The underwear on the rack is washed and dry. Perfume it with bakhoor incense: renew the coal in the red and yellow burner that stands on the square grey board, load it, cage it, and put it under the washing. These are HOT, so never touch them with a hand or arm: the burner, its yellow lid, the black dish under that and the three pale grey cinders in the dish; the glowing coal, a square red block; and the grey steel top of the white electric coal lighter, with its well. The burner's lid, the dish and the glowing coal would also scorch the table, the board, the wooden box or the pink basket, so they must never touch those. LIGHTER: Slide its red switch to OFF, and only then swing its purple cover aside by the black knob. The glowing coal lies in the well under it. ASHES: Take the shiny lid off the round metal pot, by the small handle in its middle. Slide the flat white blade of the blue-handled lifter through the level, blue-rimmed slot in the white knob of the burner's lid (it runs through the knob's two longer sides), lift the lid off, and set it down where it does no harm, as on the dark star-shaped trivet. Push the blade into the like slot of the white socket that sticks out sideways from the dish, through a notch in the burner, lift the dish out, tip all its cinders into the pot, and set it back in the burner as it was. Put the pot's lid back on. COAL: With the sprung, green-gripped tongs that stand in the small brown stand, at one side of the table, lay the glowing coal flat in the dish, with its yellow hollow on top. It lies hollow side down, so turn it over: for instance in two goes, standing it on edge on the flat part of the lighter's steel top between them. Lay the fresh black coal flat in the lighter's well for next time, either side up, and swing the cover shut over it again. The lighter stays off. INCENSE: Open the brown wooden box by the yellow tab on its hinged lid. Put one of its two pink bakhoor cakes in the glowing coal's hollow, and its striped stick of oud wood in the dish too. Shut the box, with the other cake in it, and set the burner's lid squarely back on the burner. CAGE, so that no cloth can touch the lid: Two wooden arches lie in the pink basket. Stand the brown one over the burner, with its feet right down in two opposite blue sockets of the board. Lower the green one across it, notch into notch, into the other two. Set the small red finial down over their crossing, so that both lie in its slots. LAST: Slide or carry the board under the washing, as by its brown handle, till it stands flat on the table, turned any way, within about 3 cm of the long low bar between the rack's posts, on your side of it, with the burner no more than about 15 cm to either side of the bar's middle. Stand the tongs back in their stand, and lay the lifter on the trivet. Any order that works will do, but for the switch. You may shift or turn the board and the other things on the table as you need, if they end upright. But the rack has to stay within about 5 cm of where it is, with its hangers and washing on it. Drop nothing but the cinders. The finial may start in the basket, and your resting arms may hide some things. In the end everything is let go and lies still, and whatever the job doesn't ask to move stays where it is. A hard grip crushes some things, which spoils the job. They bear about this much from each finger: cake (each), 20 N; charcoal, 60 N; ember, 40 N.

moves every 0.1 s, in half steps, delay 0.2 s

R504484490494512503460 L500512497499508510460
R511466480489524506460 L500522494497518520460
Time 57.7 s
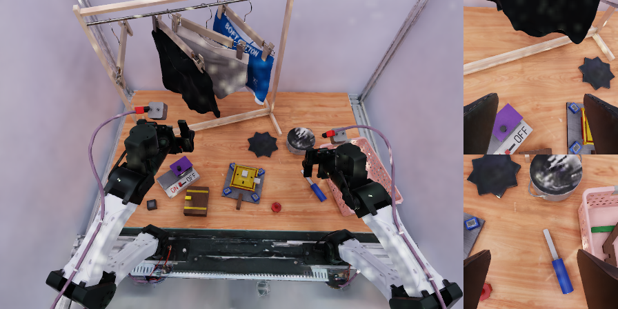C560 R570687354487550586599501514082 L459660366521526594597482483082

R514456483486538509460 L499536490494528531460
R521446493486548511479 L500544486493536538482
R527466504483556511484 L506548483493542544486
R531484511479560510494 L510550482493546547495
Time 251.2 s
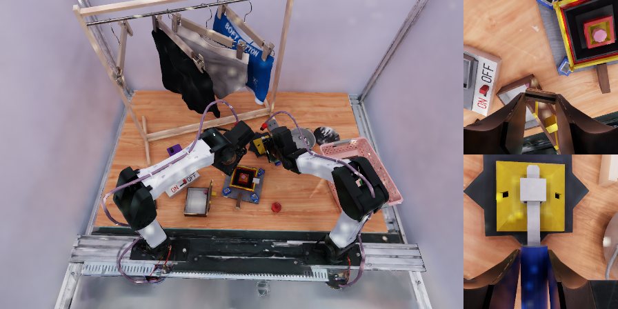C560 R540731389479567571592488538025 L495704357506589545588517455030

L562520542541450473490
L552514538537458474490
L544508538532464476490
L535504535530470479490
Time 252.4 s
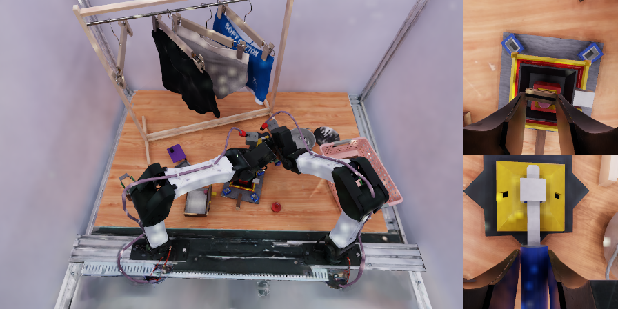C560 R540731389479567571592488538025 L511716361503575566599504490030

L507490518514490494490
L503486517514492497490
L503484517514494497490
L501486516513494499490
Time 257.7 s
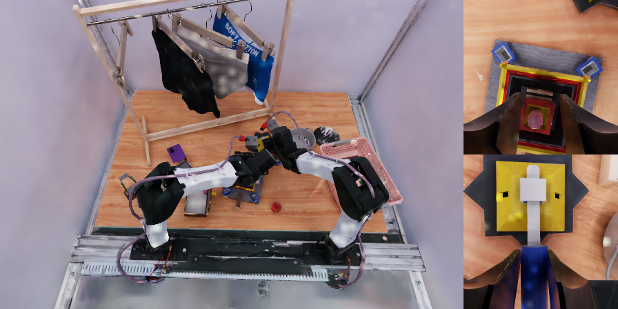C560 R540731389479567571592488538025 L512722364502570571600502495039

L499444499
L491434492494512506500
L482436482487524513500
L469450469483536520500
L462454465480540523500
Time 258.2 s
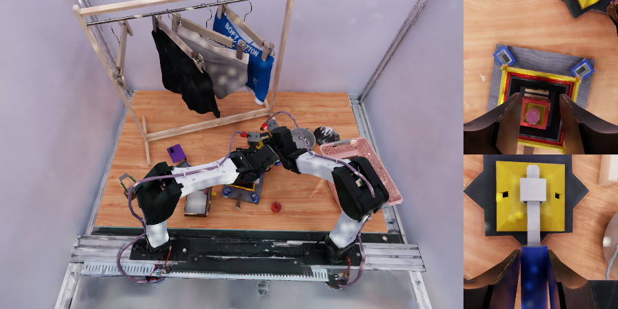C560 R540731389479567571592488538025 L513716363503572570600504491039

L460460466480544523500
L462462468477544523500
L463468469477544523500
L465470468477546523500
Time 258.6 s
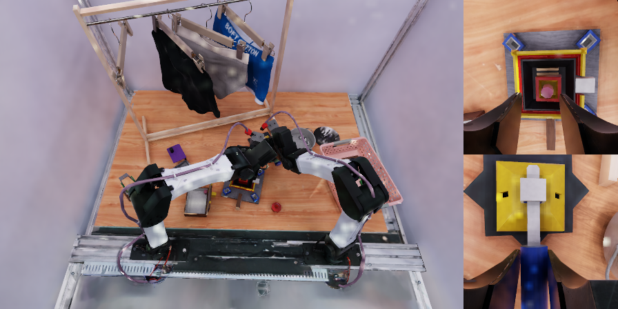C560 R540731389479567571592488538025 L510712358507579561594514470039

L462472465477546523494
L460474463477546523494
L462474465477546520495
L462474465477546520500
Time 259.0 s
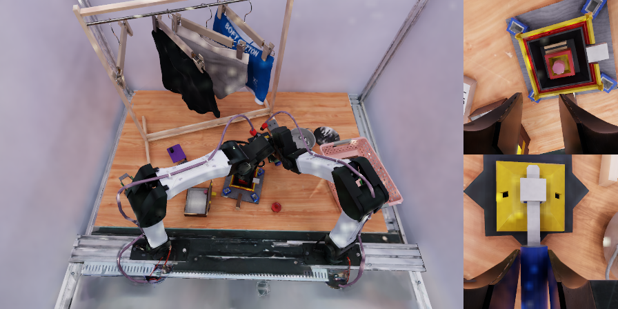C560 R540731389479567571592488538025 L506710354509587549584521449033

L460476466477546520500
L462478465477546520500
L462482465476546521500
L462488465477546523500
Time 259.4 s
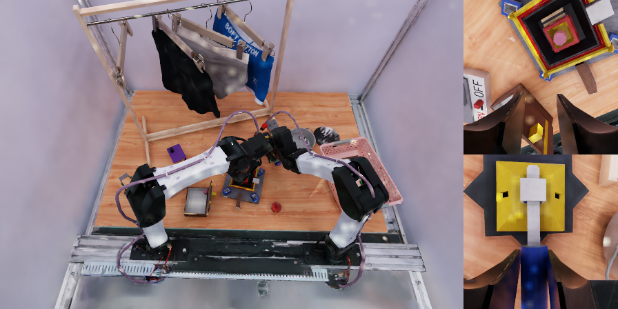C560 R540731389479567571592488538025 L502708350508592537568522430033

L462494465476546524500
L460500463475546526500
L460506463475546526500
L462510465473546527500
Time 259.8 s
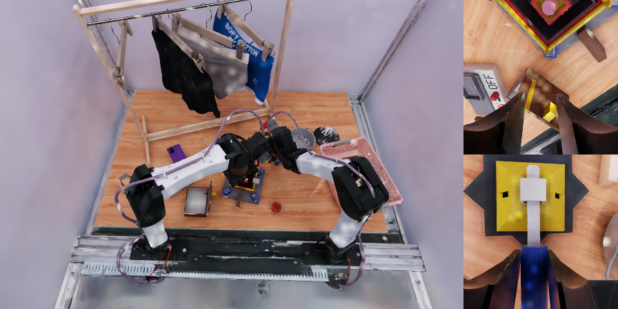C560 R540731389479567571592488538025 L498706346505596527548521415033

L462514465473546527500
L463516463472546528500
L465516462472544526500
L467516462473542524500
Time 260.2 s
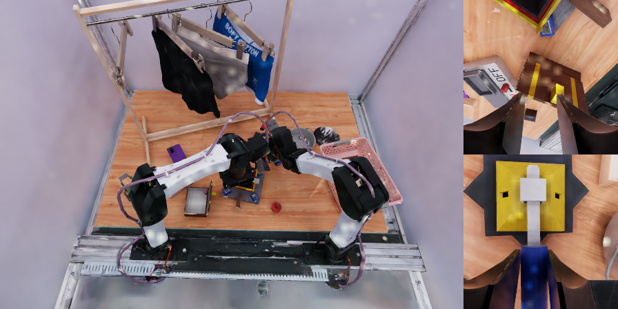C560 R540731389479567571592488538025 L493708342497599517527517405033

L473514465477534520500
L476514468480528517500
L476518470482524516500
L474520472483522517500
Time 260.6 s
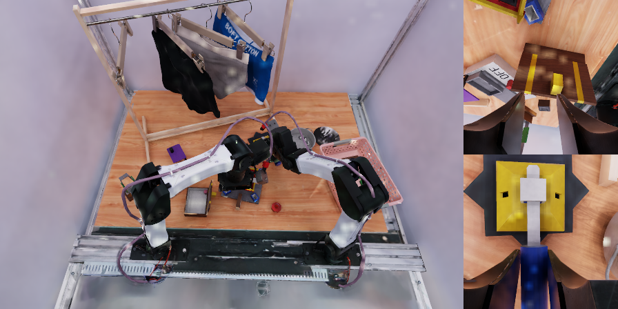C560 R540731389479567571592488538025 L491709340491599510509511401033

L473524470483520517500
L470526468482520518500
L473522470483514517500
L477516475486510514500
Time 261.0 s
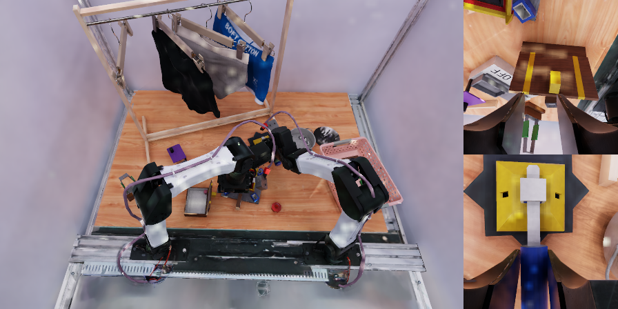C560 R540731389479567571592488538025 L489710338487599507498507400033

L480514477489504511500
L482512479489502509500
L482510479490502507500
L482510479490502507500
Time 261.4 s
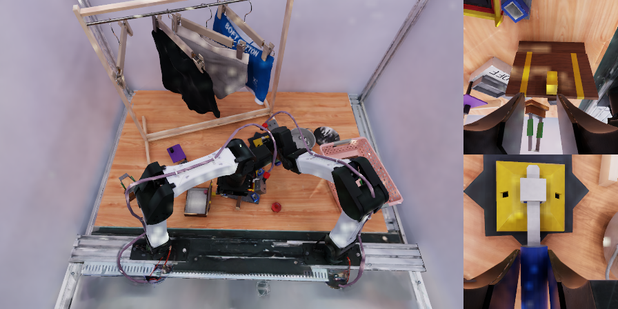C560 R540731389479567571592488538025 L489711338486599506495505400033

L482508482492500509500
L487504487494500506500
L493500493
L497500497
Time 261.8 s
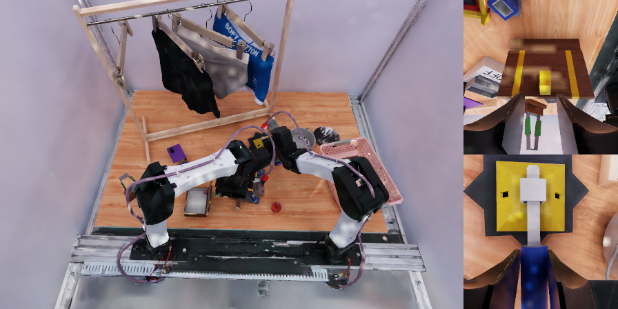C560 R540731389479567571592488538025 L487712335483598502495501400033

hold
hold
hold
L503514503503500497500
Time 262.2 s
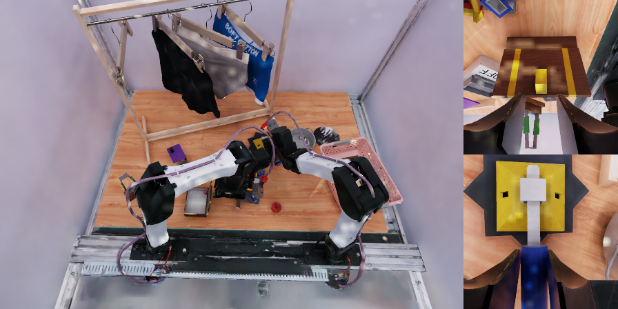C560 R540731389479567571592488538025 L486712335482598501495500400033

L506530506503500494500
L503540506
L507540510504502493500
L493524513504504490500
L479510516504504487500
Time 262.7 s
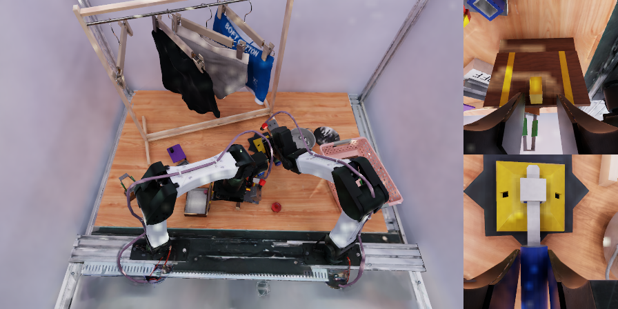C560 R540731389479567571592488538025 L484718334479598499494498400033

L459498518504504482500
L449484523506502477500
L446488526507502476500
L449498526508502477500
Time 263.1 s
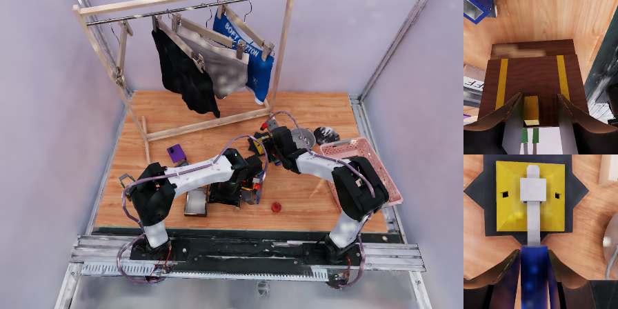C560 R540731389479567571592488538025 L478720333482598498493497400033

L453516524508504477500
L458526526508504477500
L465534527508502477500
L475536528508502477500
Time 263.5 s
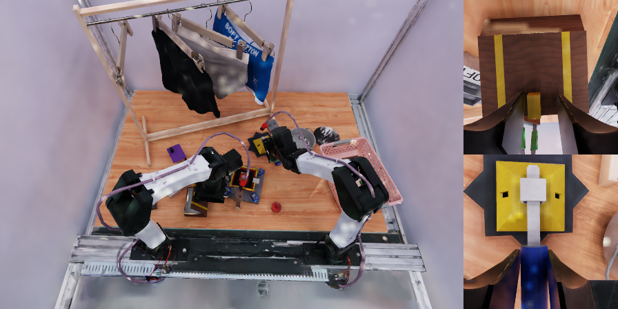C560 R540731389479567571592488538025 L466722334489599498493498400033

L490530527510502479500
L497526525510502482500
L503520523510500484500
L501518518508500486500
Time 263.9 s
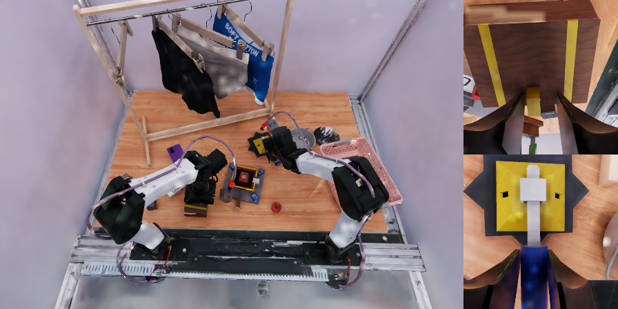C560 R540731389479567571592488538025 L461727335494600498493497400033

L500516517508498489500
L501510518508498489500
L504508518508496489500
L504510518507496490500
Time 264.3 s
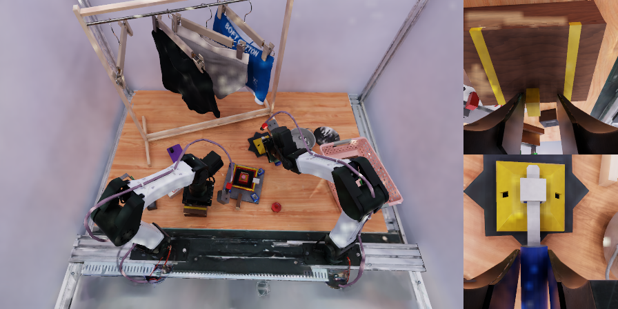C560 R540731389479567571592488538025 L460730334496600498493497400033

L503512517507496490500
L501512516507498490500
L504508516507498490500
L507502516508498491500
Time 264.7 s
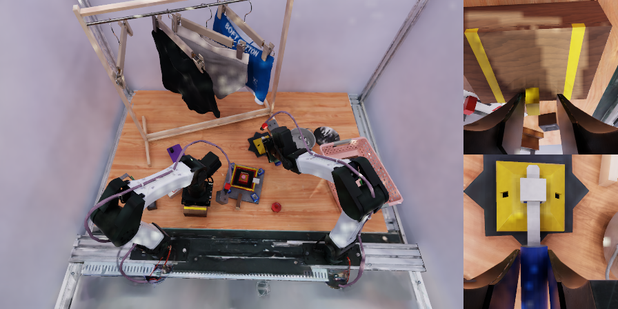C560 R540731389479567571592488538025 L459732334496600497493497400033

L509500517507498493500
L507500516507498493500
L506500517507496493500
L506500517507496493500
L506500514506498494500
L507500513506498494500
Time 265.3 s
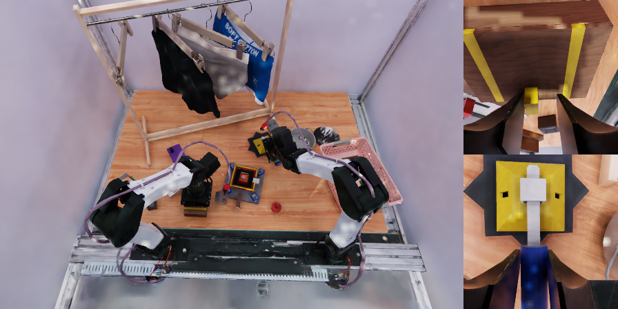C560 R540731389479567571592488538025 L459732335497600498494498400033

L506500508
L506500506
hold
hold
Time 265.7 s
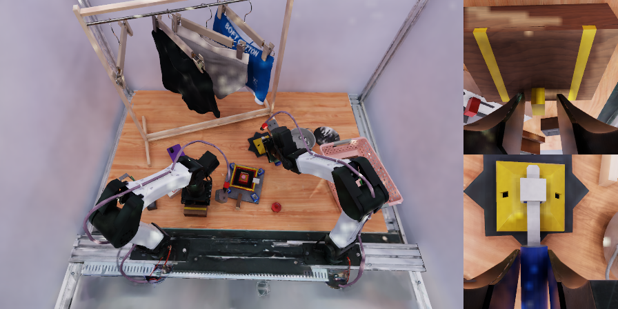C560 R540731389479567571592488538025 L459732336499600500495500400033

hold
R500480500 L500472500
R500460500 L500442500
R497434494501496499490 L480422497500496497520
R493408490503492500490 L459410496499492496520
R487390482504482501490 L425436485496488496515
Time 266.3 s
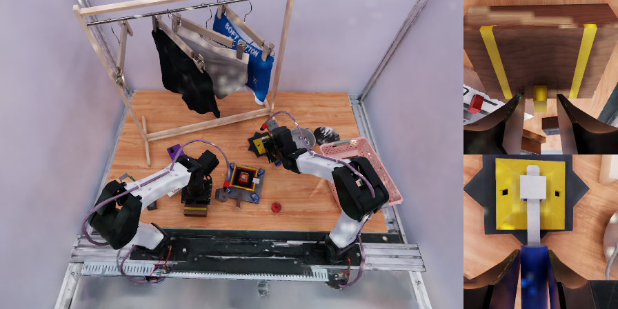C560 R541729389480569570592488538025 L460726338503600503496503400044

R482386476506476503490 L407462475492486497500
R477388469504470501490 L400482471490486496500
R479416473501474501490 L425496468487494499500
R476428468500470500490 L429506466486496497500
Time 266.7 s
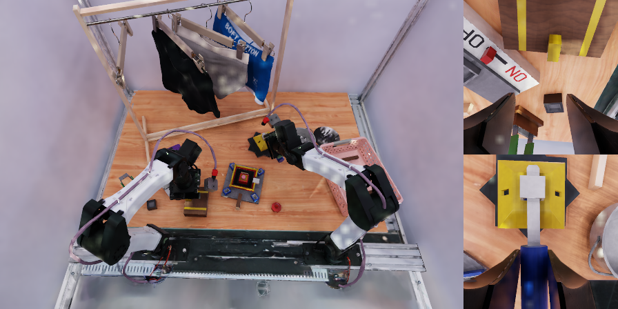C560 R540717386475567569589488544025 L448720339508599508507507401052

R473434462500468500490 L431512468489498494500
R470430453501462501490 L415516469489492492500
R472430463504468501490 L435512472490496493500
R469428466507466504490 L443516475491500492500
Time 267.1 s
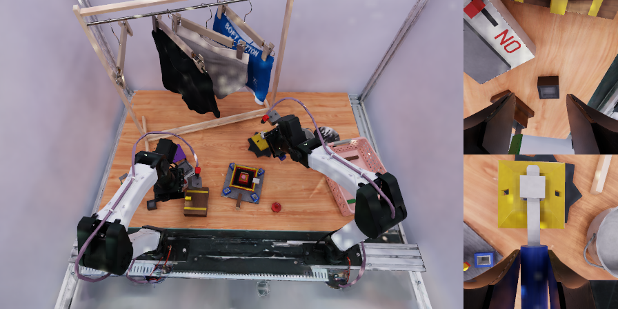C560 R538709381467570564582488556025 L433721337510599508519506402052

R469434466507466504490 L446526475490502490500
R469438458504462504490 L431534473490494487500
R472446463504468504490 L448528482493498490500
R465446456504460504490 L479518490494506492500
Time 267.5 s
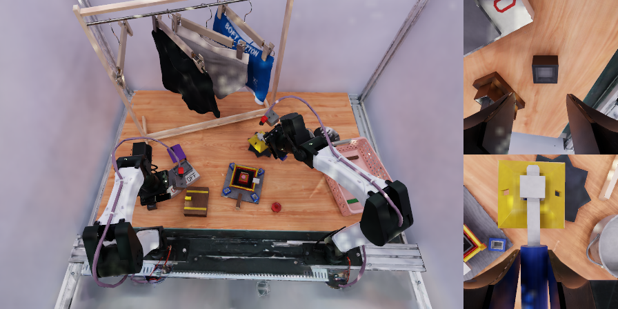C560 R536704376459570559574488566025 L422724334513599507527503404052

R460448446506452506490 L503510497496512493500
R455460435506444506490 L510504493494510494500
R453468428506440506490 L508504491493506496500
R453490425506438506490 L507504487493502496500
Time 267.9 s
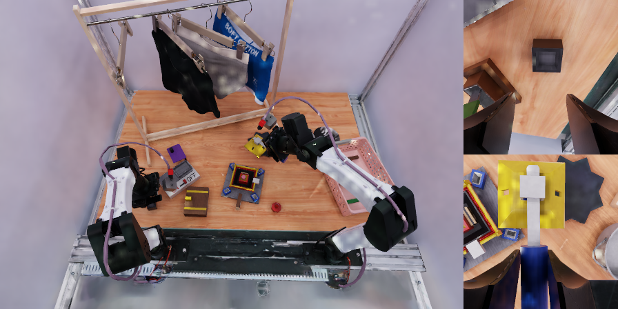C560 R533700370449569551561488578025 L420726335515599508524504403052

R455516421501436504490 L507504487492502497500
R467524436500450503490 L507504487492500497500
R472534446497458503490 L506504489492500497500
R474532455500464506490 L506502489494500497500
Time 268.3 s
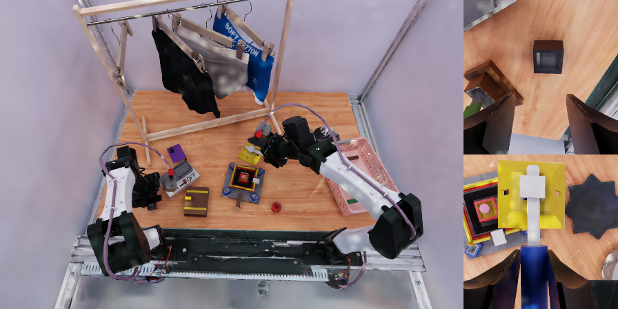C560 R528702362438569538541488590025 L420726334516599507523503403052

R474532458500468506490 L504500490
R473528462501470507490 L503498494
R472512472504474510490 L503498497
R473506482506478511490
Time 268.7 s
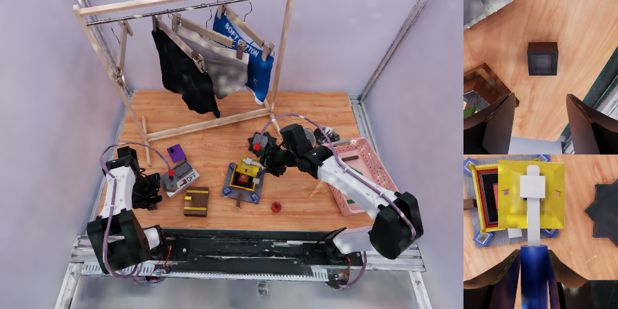C560 R528708357436571530532490594025 L420726333517599505523501403052

R477504486504482510490
R479506487504486510490
R480510486503486508490
R480514486503488508490
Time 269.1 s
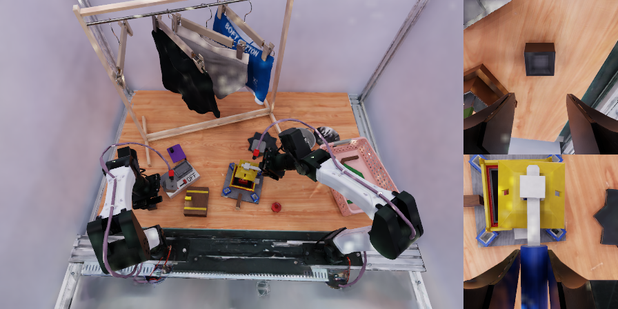C560 R527710356434570528528488595025 L420726333517598504523500403052

R482510484501488507490
R480504486500488508490
R480498489500488508490
R480496489500488508490
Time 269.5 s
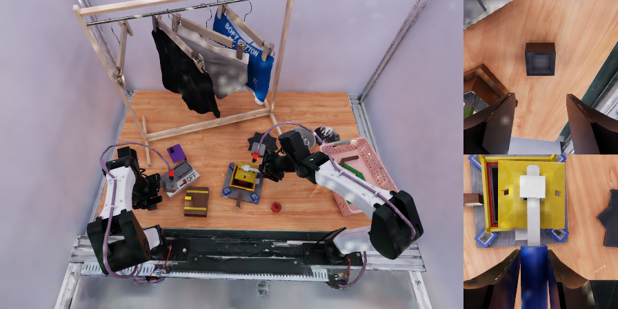C560 R527713355434570528527488596025 L420726333517598505523501403052

R483498489500490508490
R484498487499490507490
R484500487499490507490
R487498487500492506490
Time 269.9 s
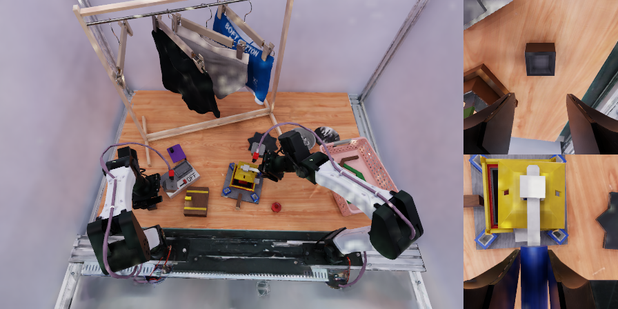C560 R526712356433569527526487596025 L421726333517598505523501403052

R490500490499494504490
R494500494
hold
hold
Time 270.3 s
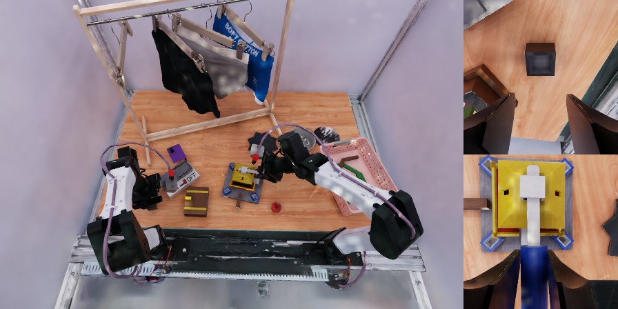C560 R524713354430567524523489597025 L421726333517598505523501403052

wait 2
R504498501 L500508503
R507498501501498499490 L500514506
R507498501 L503522506
R506498500 L503528506
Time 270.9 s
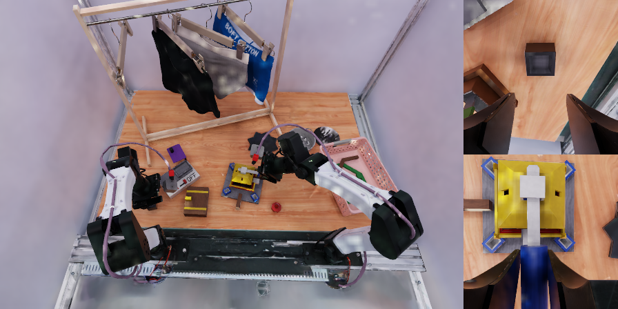C560 R524712354430567524522489597025 L421726333517598505523501403052

R504508501 L503530506
R504518501500500500490 L501530507
R504524501 L501530507
R504532501 L501530507
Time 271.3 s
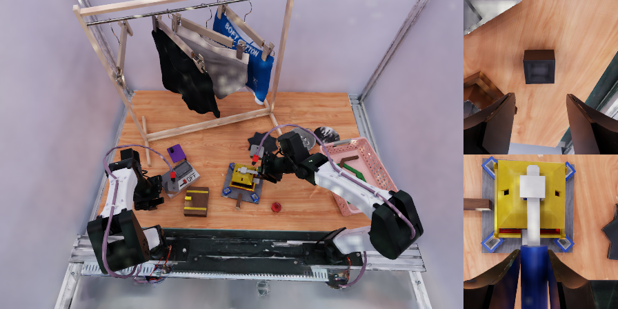C560 R524713354429567523521488597025 L421730333517598504522501402052

R503528503 L503528506
R503526506 L503526506
R501524507 L501524504
R503526506 L501524504
